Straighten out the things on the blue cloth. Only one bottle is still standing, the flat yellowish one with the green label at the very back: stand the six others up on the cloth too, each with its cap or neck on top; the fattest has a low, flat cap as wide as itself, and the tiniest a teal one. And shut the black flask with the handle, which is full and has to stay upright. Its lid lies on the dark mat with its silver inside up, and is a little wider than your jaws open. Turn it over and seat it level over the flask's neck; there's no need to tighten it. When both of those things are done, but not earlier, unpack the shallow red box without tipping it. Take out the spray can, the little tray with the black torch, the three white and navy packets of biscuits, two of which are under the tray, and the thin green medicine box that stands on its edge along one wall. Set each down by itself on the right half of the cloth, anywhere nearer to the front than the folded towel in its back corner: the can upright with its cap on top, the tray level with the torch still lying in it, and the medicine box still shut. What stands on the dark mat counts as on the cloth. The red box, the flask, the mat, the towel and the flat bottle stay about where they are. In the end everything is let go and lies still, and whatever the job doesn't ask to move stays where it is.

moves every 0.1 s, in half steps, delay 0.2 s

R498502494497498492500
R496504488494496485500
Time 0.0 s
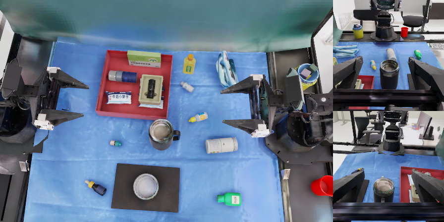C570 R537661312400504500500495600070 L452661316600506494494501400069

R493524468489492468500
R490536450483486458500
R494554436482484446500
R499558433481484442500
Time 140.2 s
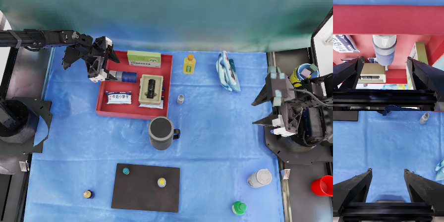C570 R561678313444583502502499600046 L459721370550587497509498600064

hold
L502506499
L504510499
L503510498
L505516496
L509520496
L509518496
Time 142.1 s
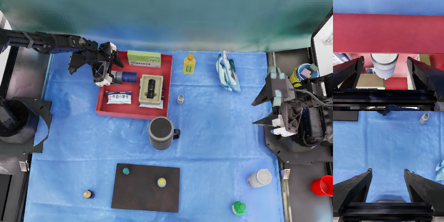C570 R561678313444583502502499600046 L462729370549587497508499600064

L514506499
L512502499
L510500500
L510500500
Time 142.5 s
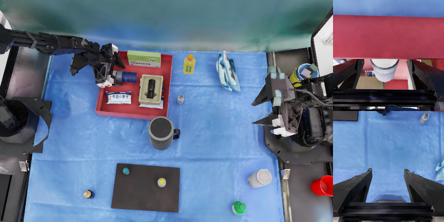C570 R561678313444583502502499600046 L463731370549587497508499600064

L512500499
L509500498
L504500499
hold
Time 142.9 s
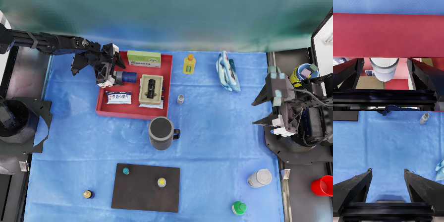C570 R561678313444583502502499600046 L464731370550587497508499600064

hold
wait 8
L491486502
L483470500
L473448501
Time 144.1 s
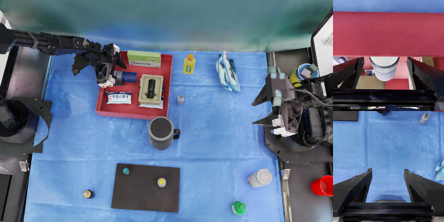C570 R561678313444583502502499600046 L464731369550587497509499600064

L460436507
L468456507
L478482504
L487496500
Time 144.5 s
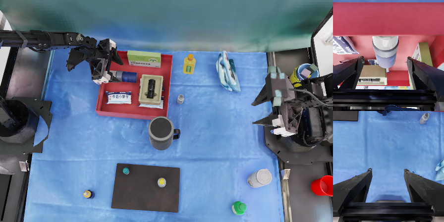C570 R561678313444583502502499600046 L461723370550586497510498599064

L490500500
L490498503
L490500503
L493500500
L496500501
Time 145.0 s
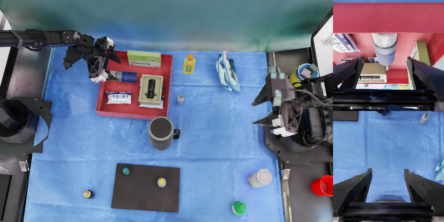C570 R561678313444583502502499600046 L460722370550587497510498599064

hold
hold
hold
L504510499
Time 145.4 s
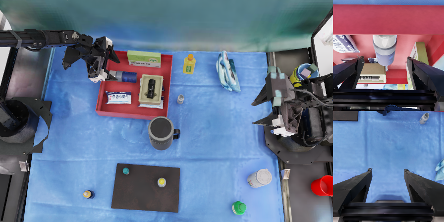C570 R561678313444583502502499600046 L459722370550587497509498600064

L512522499
L519536498
L525544493
L526540491
L525534493
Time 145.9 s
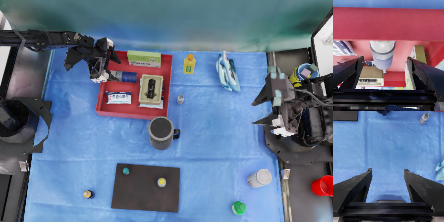C570 R561678313444583502502499600046 L460725371550587498508498600064

L520524497
L519516498
L516506501
L514504499
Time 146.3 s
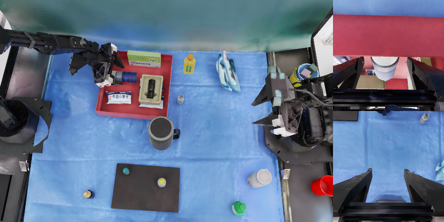C570 R561678313444583502502499600046 L462730370549587497508499600064

L513502500
L512502499
L512500499
L512500499
L509502498
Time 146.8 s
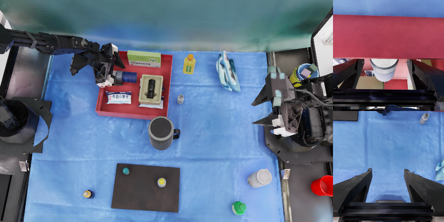C570 R561678313444583502502499600046 L463731370550587497507499600064

L504502499
hold
hold
hold
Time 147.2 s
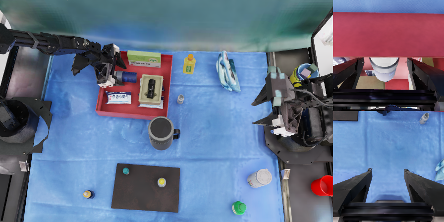C570 R561678313444583502502499600046 L464731370550587497509499600064

L500500500500500500460
L500500500500500500460
L500500500500500500460
L500500500500500500462
L500500500500500500462
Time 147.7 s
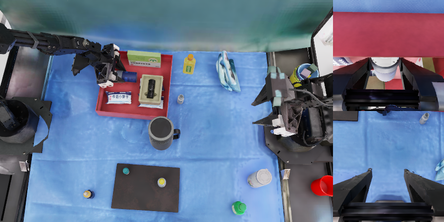C570 R561678313444583502502499600046 L464731370550587497509499600038

L500500500500500500462
L500478500
L499456498502502499490
L506412495507512500490
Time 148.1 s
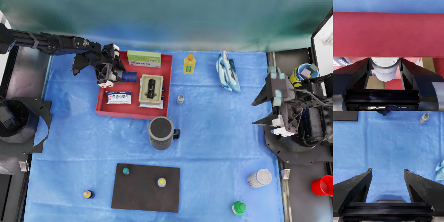C570 R561678313444583502502499600046 L464731369549587497509499600038

L514378492513522500490
L529378485525538503490
L537396479536548508490
L549420473542554506490
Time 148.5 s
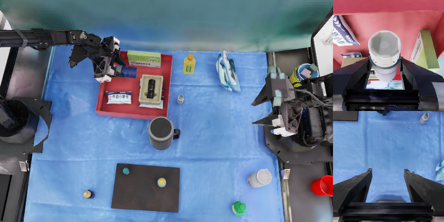C570 R561678313444583502502499600046 L466717368548587496517495598038

L558434471542554503490
L564444472543554500490
L567448469543554500490
L572454466543554500490
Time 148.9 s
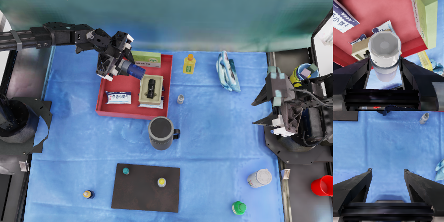C570 R561678313444583502502499600046 L474705363544590501548475584038

L575460463543554500490
L577468459543554500490
L580468457543554497490
L582472456543554497490
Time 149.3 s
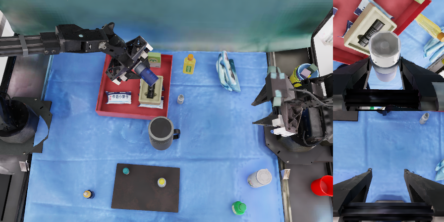C570 R561678313444583502502499600046 L487698356545589508572458555038

L585472453545554496490
L588474451545552496490
L590476447545552496490
L592480445546552495490
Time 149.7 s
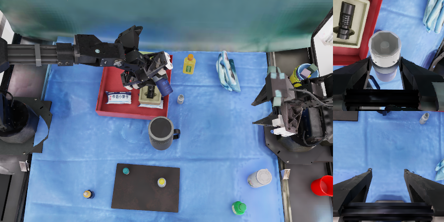C570 R561678313444583502502499600046 L501695347549586514584449517038

L596480445546552495490
L596484442549550495490
L600484439549550495490
L600488434550550493490
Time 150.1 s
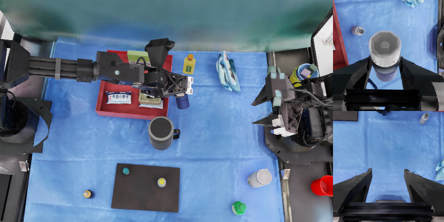C570 R561678313444583502502499600046 L516695336555581519583450476038

L602490433551548491490
L604492431553546490490
L604492426552546489490
L602498423553546487490
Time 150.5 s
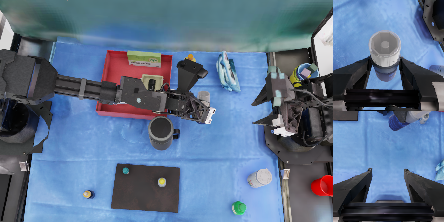C570 R561678313444583502502499600046 L533697324562574525570462439038

L601502421552544486490
L597514416551544481490
L595528413550544480490
L576540425538540481490
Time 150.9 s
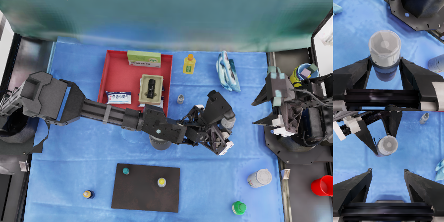C570 R561678313444583502502499600046 L550703310572564527547483414038

L558544438527534482490
L539534463514524485490
L525524481506516488490
L517504492503508490490
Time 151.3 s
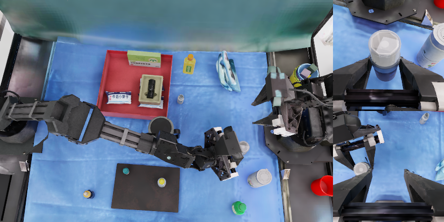C570 R561678313444583502502499600046 L561717296582553521525500403038

L513488498501504492490
L513472500500502490490
L510470503500500493490
L510470503500500493490
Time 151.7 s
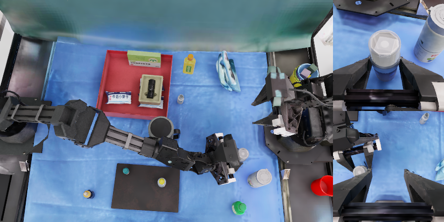C570 R561678313444583502502499600046 L563724294584551518520501402038

L507470502
L507468502
L507470502
L507472502
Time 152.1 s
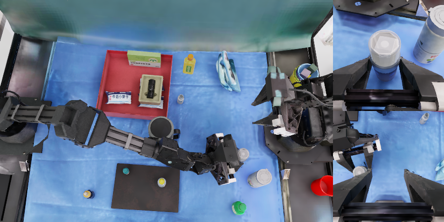C570 R561678313444583502502499600046 L563724294584551517520501402038

L507472502
L507472502
L505478504
L502480503
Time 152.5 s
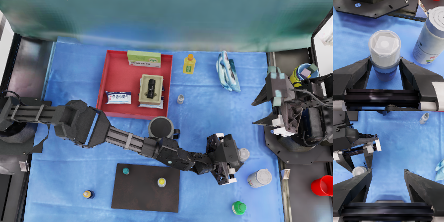C570 R561678313444583502502499600046 L564723294585550517520501402038

L502482503
L503484500
L501494504
hold
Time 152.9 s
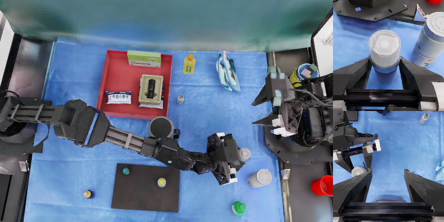C570 R561678313444583502502499600046 L564721293585549517519500402038

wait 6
L500504500
L498508501
L500512500
L500516500
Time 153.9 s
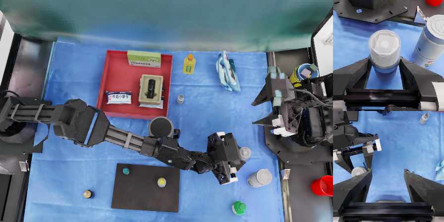C570 R561678313444583502502499600046 L564721294586549517520500402038

L497524500
L497530500
L497534500
L497540500
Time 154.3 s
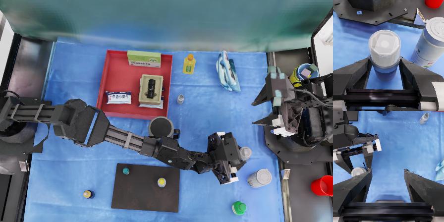C570 R561678313444583502502499600046 L565720294586547517520499402038

L496548501502502506490
L494552499502502506490
L496550501502500506490
L493550500503500508490
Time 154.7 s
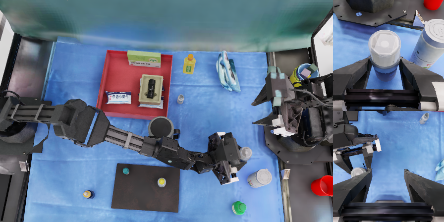C570 R561678313444583502502499600046 L565720294587547517519499402038

L494544502502500506490
L496542501502500506490
L494540499502500506490
L494540499502500506490
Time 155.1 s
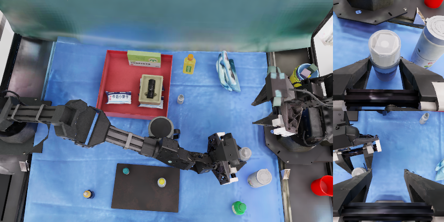C570 R561678313444583502502499600046 L565721294587547517520499402038

L496530501
L497520500
L500500500500500500490
hold
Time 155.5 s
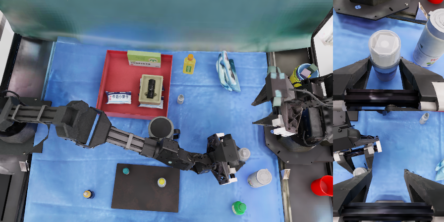C570 R561678313444583502502499600046 L565724294586548517520500402038

hold
hold
R500500500500500500475 L500502500500500500527
R500500500500500500475 L499502498500500500527
R500500500500502500487 L500500500500500500523
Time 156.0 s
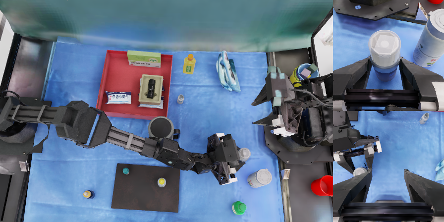C570 R561678313444583502502499600041 L565724294586548517520500402040

L500502500500500500506
hold
hold
hold
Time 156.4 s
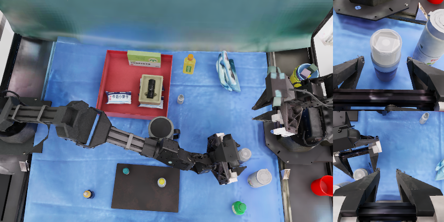C570 R561678313444583502503499600022 L565724294586548517520500402064

hold
hold
L484490499
L470480500501500502500
L448436497505500504500
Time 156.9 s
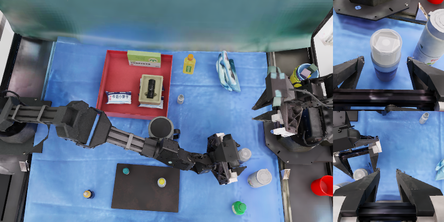C570 R561678313444583502503499600022 L564724294586548518520500402064

L434388492508500501500
R489492506498504494500 L414374495509498506500
R479484509497510490500 L396382496512496513500
R453486521493528480500 L379404506513496520500
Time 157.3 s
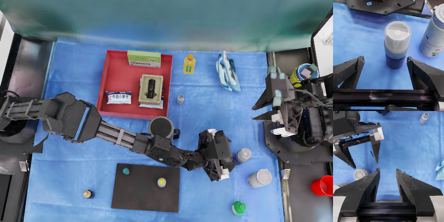C570 R561678313444583502503499600022 L555717297584551521522504402064

R433492531489540473500 L370422514511496527500
R414506542490550467500 L362438520507498530500
R406516549492554466500 L360446521507498530500
R399524552494558469500 L359454522505500529500
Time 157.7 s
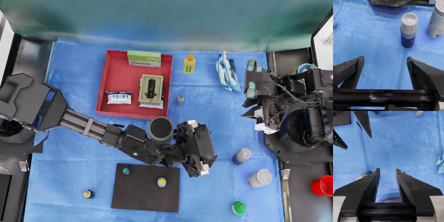C570 R553678316458590506520503598022 L535702299575559528523516404064

R396530554498560471500 L357458520503502530500
R391534558502562476500 L359460522501504527500
R388536560504562482500 L359460522498506527500
R384536563507564490500 L360462524497508525500
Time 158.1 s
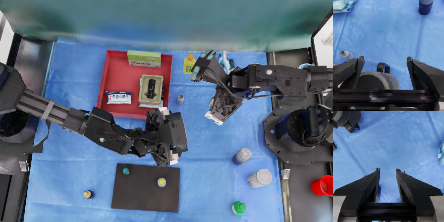C570 R535685324482597513555499584022 L511693305564571531519524405064

R381534565511566494500 L362464527494508525500
R380532566513566500500 L363468531491506522500
R378530568515564506500 L364470536489504518500
R381528568517564512500 L364472536486506515500
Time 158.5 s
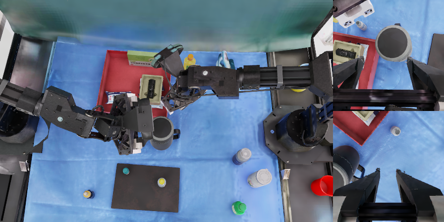C570 R514695333498598521583489555022 L487684310555580526511524404064

R385526567518564517500 L364476536484506512500
R398524565517560520500 L363482528482506509500
R409522562519554521500 L361490522482508506500
R434518555515542519500 L370502511482510503500
